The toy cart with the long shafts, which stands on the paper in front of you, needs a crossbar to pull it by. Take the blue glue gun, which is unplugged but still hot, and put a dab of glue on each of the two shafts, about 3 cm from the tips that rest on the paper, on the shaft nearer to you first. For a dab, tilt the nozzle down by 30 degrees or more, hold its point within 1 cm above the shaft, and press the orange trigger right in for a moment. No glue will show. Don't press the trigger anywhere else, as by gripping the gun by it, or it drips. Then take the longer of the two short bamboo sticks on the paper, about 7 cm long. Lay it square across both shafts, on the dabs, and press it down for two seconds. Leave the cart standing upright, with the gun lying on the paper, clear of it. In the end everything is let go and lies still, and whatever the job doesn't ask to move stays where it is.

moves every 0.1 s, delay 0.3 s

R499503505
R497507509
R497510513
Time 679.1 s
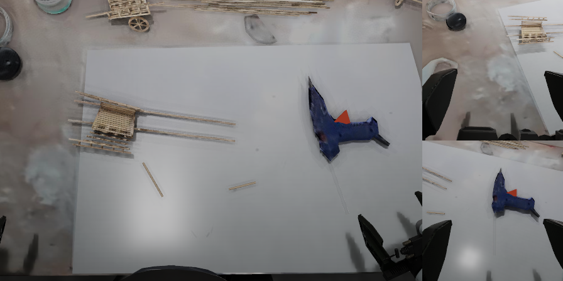C581 R571672253470560574594504535082e570669193 L427674256530558575594495466082e434673192

R498511513
R498510513e503498502
R497510513499501499500e503497502
R493509513
R494509514499500500500
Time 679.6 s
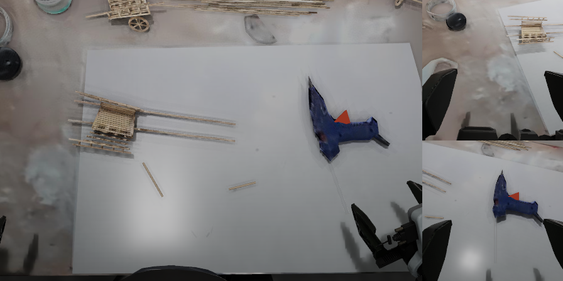C581 R570675257470559575594504535082e570670196 L427674256530558575594495466082e434673192

R495510513
R496510512
R496510513499501499500
R498509514
R497509514499501498500
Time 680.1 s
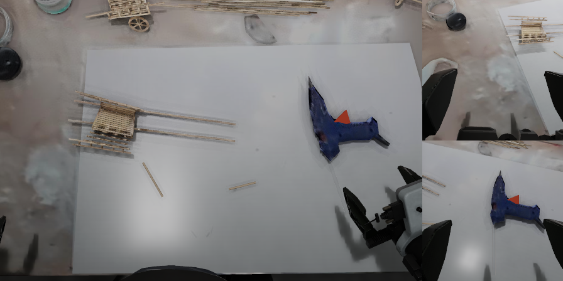C581 R568679263470560574594505535082e570670198 L427674256530558575594495466082e434673192

R498510513
R497510513498501499500
R498510513498501499494
R498509513499501498494
R498509514499502498500
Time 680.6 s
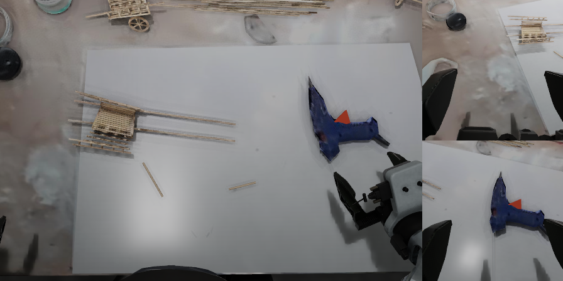C581 R566683269471562573594504534082e570672203 L427674256530558575594495466082e434673192

R497509515
R497509514499501498500e501500510
R498509513e501499509
R496507514499500499500
R493507515
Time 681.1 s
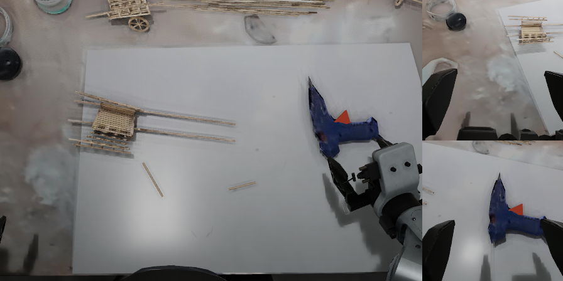C581 R565688275474564572595504531077e569673208 L427674256531558575594495466082e434673192

R494508515499500499500
R495508514
R497507514500501498500
R497507514500502498500
R497507515
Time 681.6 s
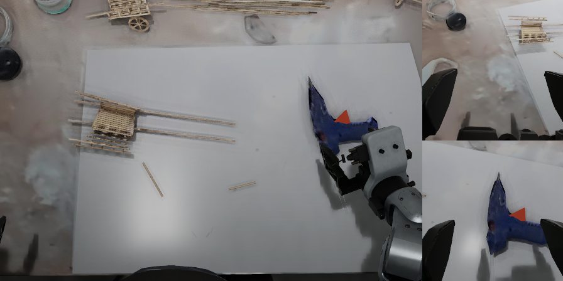C581 R563692281474566570595505531077e569674213 L427674256531558575594494466082e434673192

R497507515499501498500
R497507515
R497507515499501498495
R497507514500501497495
R497506514500501497500
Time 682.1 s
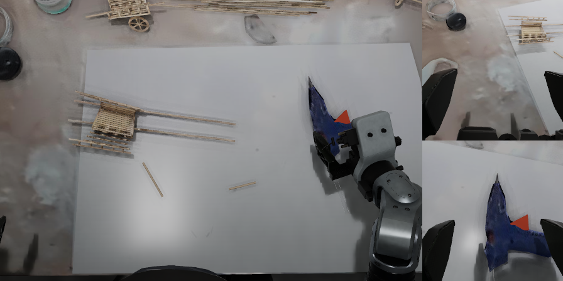C581 R562697286476569569596505529077e567675217 L427674256531558575594494466082e434673192

R497505512
R497504512500501498500
R497502511
R498500510
R498500509501500498500
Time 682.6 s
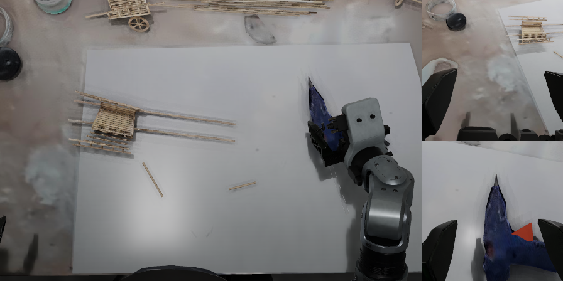C581 R561701290478571567596504527072e566675221 L427674256531558575594494466082e434673192

R498499510
R497500509501500499500
R498499509
R497498509502500499500
R498497509502500498500
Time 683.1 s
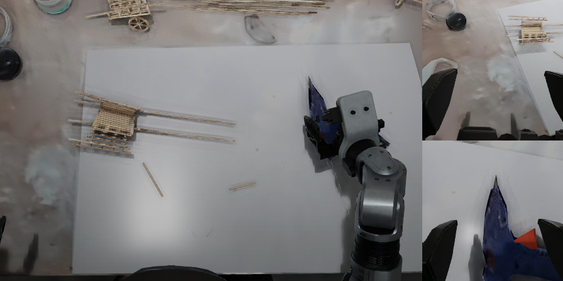C581 R560703292480573566597504526072e564675224 L427674256531558575594494466082e434673192

R498497508
R498497508
R497497508502500499500
R497496508
R498497508502500499500
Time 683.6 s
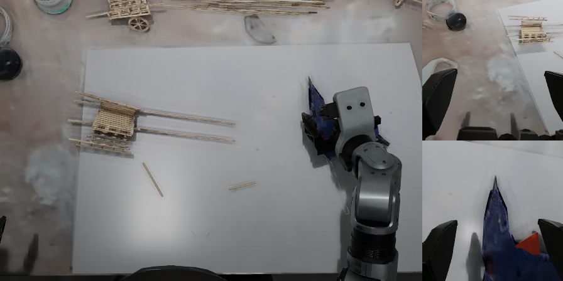C581 R559705294481574565597503525072e563676226 L427674256531558575594494466082e434673192

R498497508
R498496509502500498500
R497496509
R497496508
R497497507
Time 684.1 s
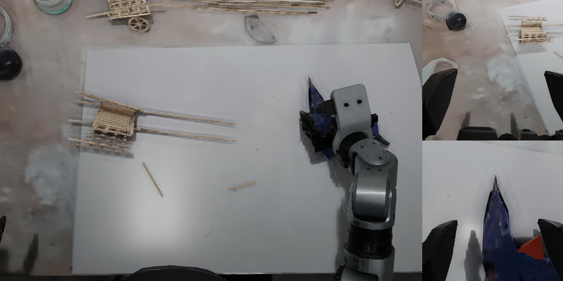C581 R559707295482574564597503524072e562676227 L427674256531558575594494466082e434673192

R498494507
R498493507
R498492506
R499492506
R499492506
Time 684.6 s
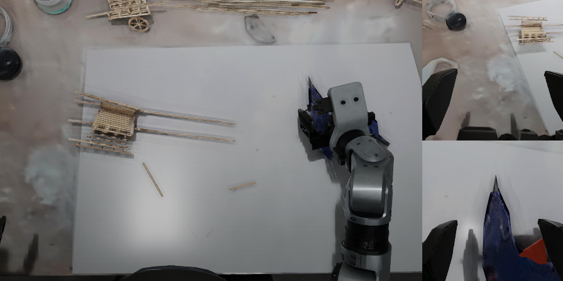C581 R559708296482575564597503523072e562676228 L427674256531558575594494466082e434673192

R498494505
R499496503
R500498501
hold
hold
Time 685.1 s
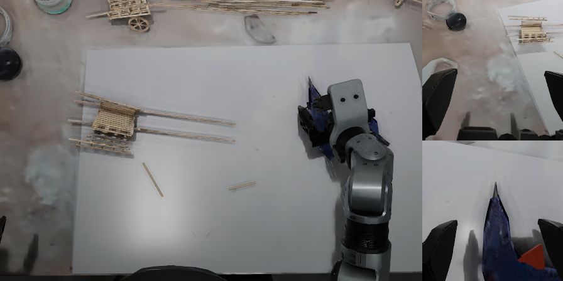C581 R558707297483574566597502524072e561676228 L427674256531558575594494466082e434673192

hold
hold
R500504502499500500473
R499507505499501500473
R499511506499501500485
R498512505
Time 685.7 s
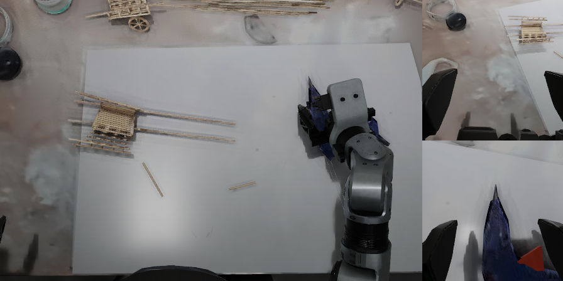C581 R558706297483573566597501524061e561676228 L427674256531558575594494466082e434673192

R498510504
R498509504
R498507504
R498507503
R498507501
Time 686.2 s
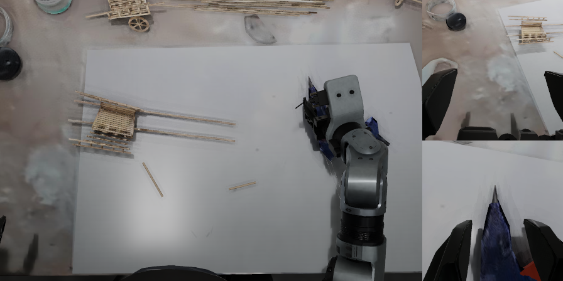C581 R558710300483574566597501523046e560676230 L427674256531558575594494466082e434673192

R498507501
R499506501
R499507500
R498506500
R498506500
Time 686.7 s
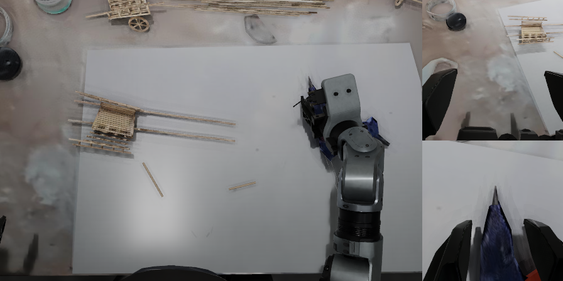C581 R558712301483574566597501523046e559676230 L427674256531558575594494466082e434673192

R499506500
R499507500
R498506500
R498506500
R498506499
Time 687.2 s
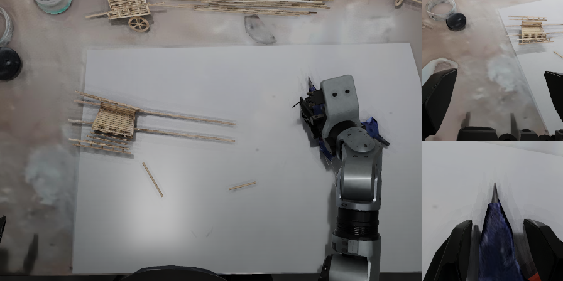C581 R558714301483573566597501523046e559677230 L427674256531558575594494466082e434673192

R498506499
R498504499
R499503499
R499502499499500500460
R499502499499500500460
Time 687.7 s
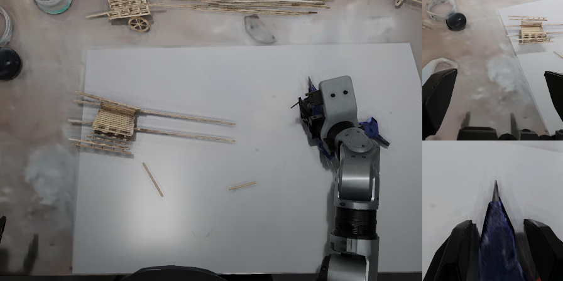C581 R558716301483573566597501523046e558677230 L427674256531558575594494466082e434673192

R499502499499500500469
R499502499499500500469
R499501499499500500469
R499501499
hold
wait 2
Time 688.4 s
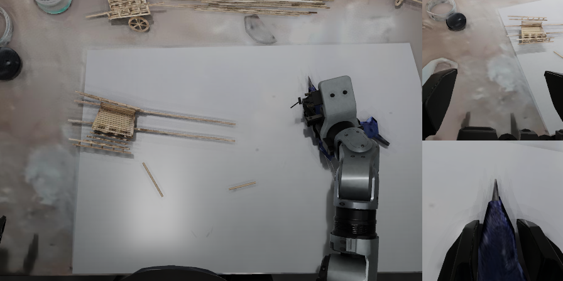C581 R558716301484573566597501523033e558677230 L427674256531558575594494466082e435673192

R499498499499496497490 L505500503503504503500
R499495499499493495490 L510500506506509507500
R499493499499492493490 L513500508507511509500
R499490500501491493490 L514499509507512510500
R498488501502490492490 L515499509507512510500e504498491
R498486503502490492490 L515499508507512510500e503496489
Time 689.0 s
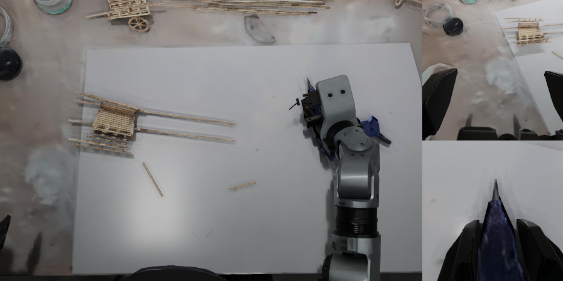C581 R558716300483576563596497529033e559676231 L430674258534556576591500459082e436675192

R498487502502491492490 L519499508507513508500
R497488502502491493490 L518498509509513508500
R497487502503490492490 L518499508508512508500
R499490503503493495490 L512499505506508506500e501496493
R498489504503493495490 L512499505505508507500e499494493
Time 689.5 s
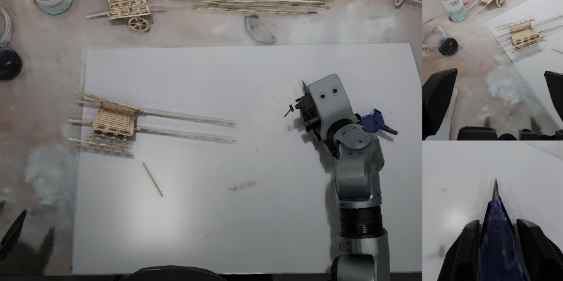C581 R557713299483578560591489540033e562674231 L436674261538553576584515447082e438675190

R497489504503493494490 L516499505505510507500
R497487503504491492490 L518498508507511508500
R498489503504493494490 L514499506505508507500
R498489503504493494490 L513499505506508507500
R497490502503493494490 L514500505506509507500
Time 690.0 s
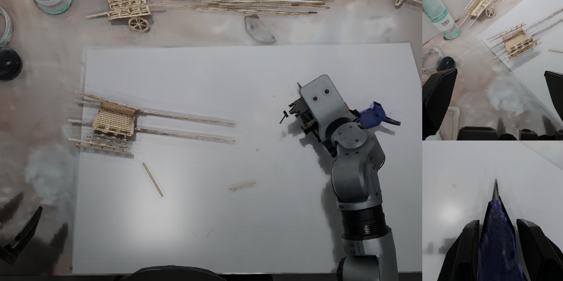C581 R555711299483580558584482551033e564672231 L442673263543551575574528438082e439675188

R497489502504492493490 L516499506507510508500
R497489503504493494490 L514500506506508507500e497496499
R497489503504493494490 L515500506506508507500e496495498
R497489502504492494490 L517500505505509507500
R496488503505491493490 L518499506506510507500
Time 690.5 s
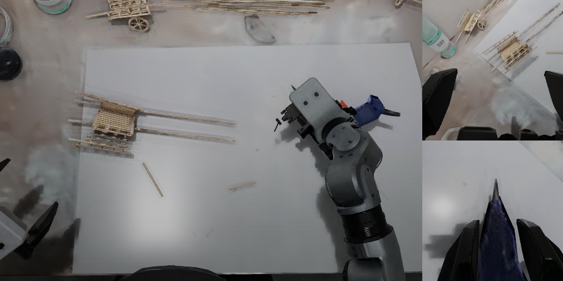C581 R554709298483581557576474560033e566671231 L449672266548548573562541433082e439675189

R496489503505492494490 L516499505506509507500
R495490503504492494490 L516499505506509507500
R495489503505492494490 L516499505506509508500
R496489502505492493490 L518499505506509508500
R496489503505492494490 L517500505506509507500
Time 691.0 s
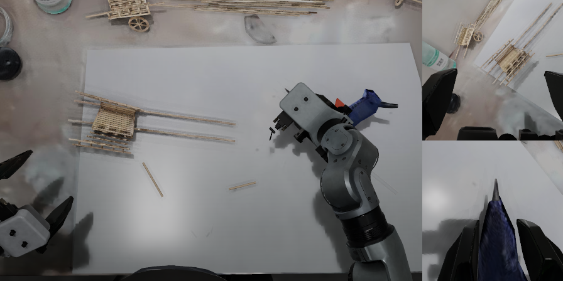C581 R552707297484581556567467567033e567669231 L455672268552548571550550429082e438674190

R496491502505492494490 L518500504506509507500e492495504
R495491502505492494490 L518499505506509508500e491494505
R494490502506491493490 L518500505506509508500
R495491501505492493490 L518499505506508507500
R495490502506491494490 L518500504506509507500
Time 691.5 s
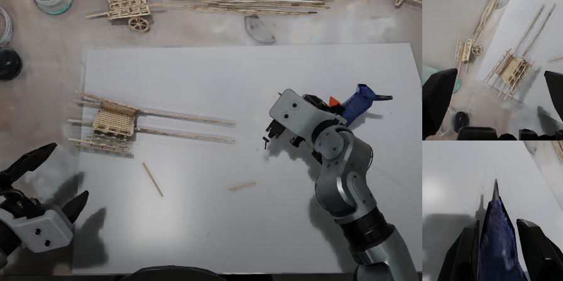C581 R550705297484581556556460573033e568668231 L462672270555548568535560429082e436674192

R494490502505491494490 L519500504506509507500
R494490503506491494490 L519500504506509507500
R494492502505492494490 L518500504506508507500
R497491504505494496490 L513500502504506505500
R497491503505494496490 L513500502504506504500
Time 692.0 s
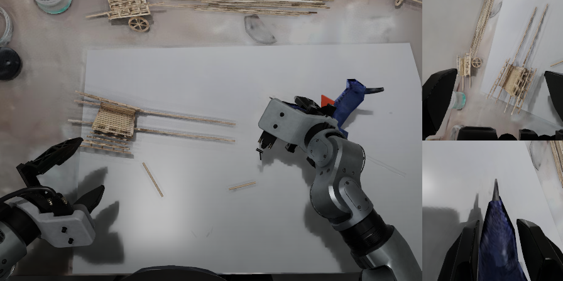C581 R546704295484581557541453578033e570667231 L471673272559549564519569430082e432673197

R496491503506493495490 L515499503505507505500
R494491503507492494490 L518499504506508507500e491495515
R494491503507491494490 L518500504506508507500e491494517
R496491504506494496490 L513500503504506505500
R496491504506494496490 L513500503504506504500
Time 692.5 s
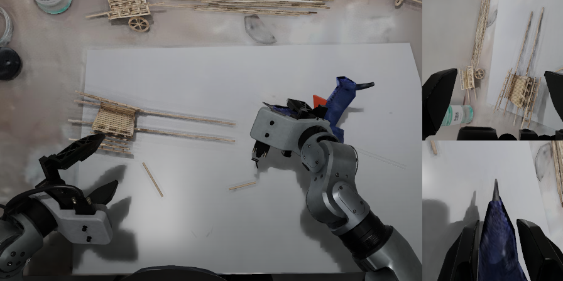C581 R544704295483580557530449580033e570666230 L476673273561550562508574433082e430673201

R495491504506493495490 L514500504505506505500
R494491503507491494490 L516501505505507506500
R493491503507491494490 L517502505505507507500
R495491503506493496490 L512502503504505505500
R495491504507493496490 L512502503504505505500
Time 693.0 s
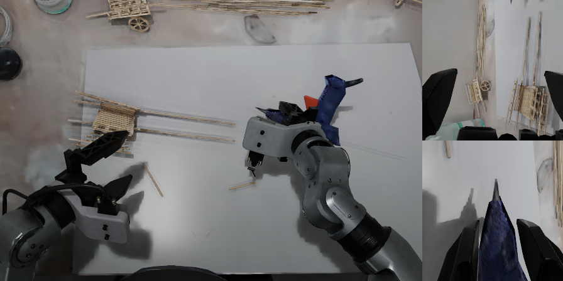C581 R541703294482579559516444581033e571665230 L484673275563550559493579439082e428671209

R495492504507493495490 L513501504504506506500
R494492503507491495490 L516500506506507507500
R493492502507491495490 L516503505505507507500e506505520
R496492504507493496490 L511504503503505505500e506506513
R494492503507493496490 L512502503504506506500
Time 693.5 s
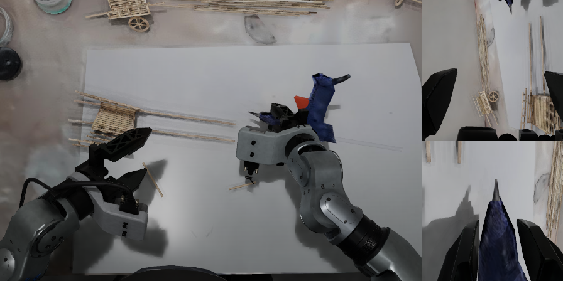C581 R539702293481578560505440580033e572664230 L490673276564551556483582445082e428671216

R495492504507492495490 L513502503505507507500
R493492503508491495490 L517500505506508507500
R493493503508490495490 L517502504505507507500
R495493503507493497490 L512501503504505505500
R496493503506493496490 L511502503504505505500
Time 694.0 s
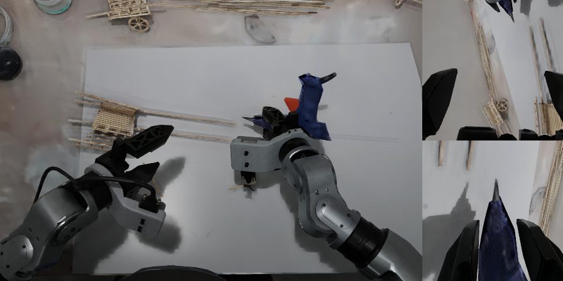C581 R536702292479576562492436576033e572663230 L496674277565554554471583452082e430672223

R494493504507492496490 L512501505505506506500
R493494503508490495490 L516500506506508507500e513505518
R493494503508490495490 L516501506506508507500e513505517
R494494503508490495490 L516501506506508507500
R494494503508489495490 L515502507507508508500
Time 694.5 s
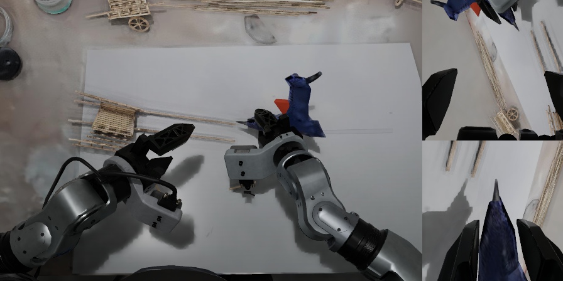C581 R533702292476574563479433571033e573662231 L502676278565556551460582460082e433672230

R494495502508489495490 L516502506507508508500
R495495503508490495490 L514501505506507507500
R495496503508490495490 L514500506506507507500
R496496504508490495490 L514500506506507507500
R496496503508490495490 L514500506507507507500
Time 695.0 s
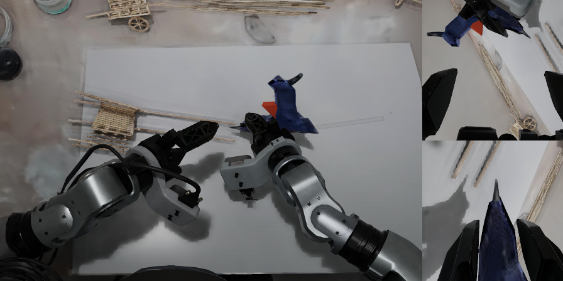C581 R530702291472571564463430561033e573661231 L509677280565559547447580471082e438673237

R496496503508491496490 L512500506506506506500
R497495504506493497490 L509499505505504504500
R498495505506494498490 L508498505505504503500
R499495505506494497490 L508497505505505504500
R499496504506494497490 L509496506506505504500
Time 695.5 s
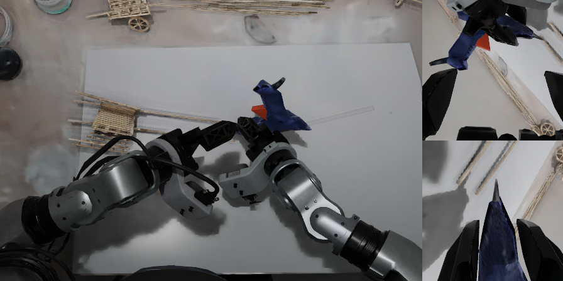C581 R527703290467568565450429549033e574660231 L515680281563563545437576483082e442671242

R499496504506494497490 L509496505505505503500
R499496504505494498490 L509497505505504503500
R499495505505494498490 L508495505505504502500
R499495505505495498490 L508495504505504502500
R499496505505496498490 L506495504505503502500
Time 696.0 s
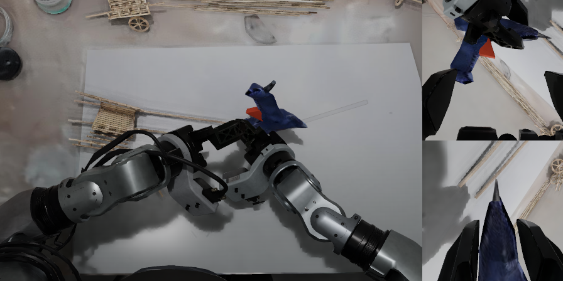C581 R526703290464567565443429541033e574660231 L518682282562565543432572489082e444670245

R500496505505496499490 L507494504505503502500
R500495505505496499490 L506494505505503501500
R499495504504496499490 L506494505504503501500
R500495505504497499490 L506494505504503501500
R500496505504497498490 L507493504504503501500
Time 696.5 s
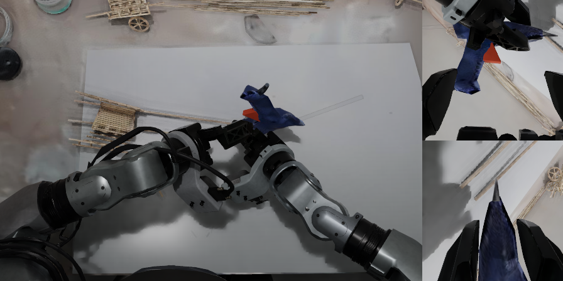C581 R525704290461566565439429536033e574659231 L520683283561566543429570494082e445669247

R501496505504497498490 L506493504504503501500
R500495505505496499490 L506493504505503501500
R500495505505496499490 L506493504505503501500
R500495505504496499490 L507493504505503501500
R501496505504497498490 L507493505504503501500
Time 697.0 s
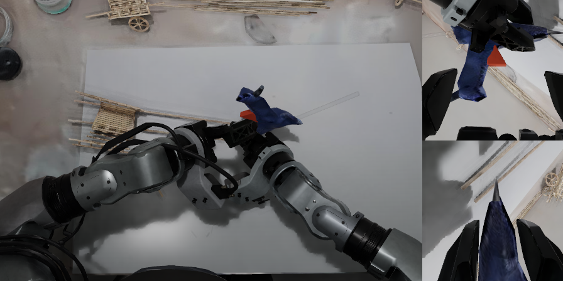C581 R524704290459565564436430531033e574659231 L521683284561567542427568497082e447668248

R501496505504497499490 L506493504504502501500
R501495505503498499490 L504493503504502500500
R501495505 L503492503503501499500
R501494505 L503491503503501499500
R502495505 L503491503503501499500
